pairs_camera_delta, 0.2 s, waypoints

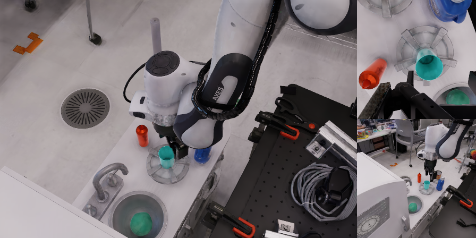R -23 74 1048, 3 54 84, 53 71 -47, 74. Camera 1059, 0 -53 -85

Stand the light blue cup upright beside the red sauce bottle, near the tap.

position x=-10 y=+5 z=+20 rotation rx=+0.6 ry=-0.5 rz=+1.8 grip=-1
